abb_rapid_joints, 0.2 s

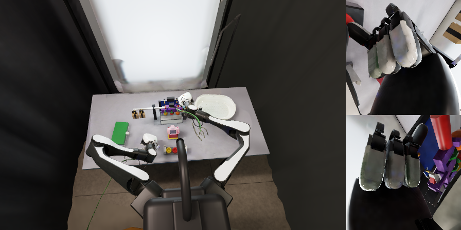R joints -7 -77 67 -63 -48 -8, 523 -93 142, 0 17 -99, -100 -4 -1, 46, tips 32 105 74, 36 37 81, 25 72 2, 41 69 -11, 56 66 -23. L joints 46 -63 23 90 76 -34, 272 178 41, -14 -17 -97, 99 -1 -14, 0, tips 30 -85 69, 31 -63 74, 11 -76 7, 25 -76 -5, 40 -76 -18. Camera -139 41 1219, 50 -3 -87, -5 -100 1
T_ROB_R: MoveAbsJ [-6.8,-76.6,67.0,-63.4,-48.0,-7.8], vmax, fine, tool0;
T_ROB_R: g_MoveTo 45.6;
T_ROB_R: Set_thumb [32.1,105.0,74.2];
T_ROB_R: Set_index [36.0,36.6,80.7];
T_ROB_R: Set_middle [25.0,71.7,1.7];
T_ROB_R: Set_ring [40.6,68.7,-10.6];
T_ROB_R: Set_little [56.1,65.7,-22.8];
T_ROB_L: MoveAbsJ [45.6,-62.8,23.3,90.0,75.9,-34.3], vmax, fine, tool0;
T_ROB_L: g_MoveTo 0.0;
T_ROB_L: Set_thumb [29.8,-84.9,68.5];
T_ROB_L: Set_index [30.5,-63.2,74.1];
T_ROB_L: Set_middle [10.8,-76.3,7.1];
T_ROB_L: Set_ring [25.3,-76.4,-5.0];
T_ROB_L: Set_little [40.5,-76.1,-17.8];

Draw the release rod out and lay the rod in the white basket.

T_ROB_R: MoveAbsJ [-7.7,-77.2,67.5,-64.3,-47.7,-6.7], vmax, fine, tool0;
T_ROB_R: g_MoveTo 0.0;
T_ROB_R: Set_thumb [32.5,97.4,73.1];
T_ROB_R: Set_index [36.6,42.8,78.8];
T_ROB_R: Set_ring [40.7,68.7,-10.5];
T_ROB_L: MoveAbsJ [46.1,-63.7,24.5,89.0,74.9,-34.5], vmax, fine, tool0;
T_ROB_L: Set_thumb [29.8,-85.3,68.7];
T_ROB_L: Set_index [30.6,-62.7,74.3];
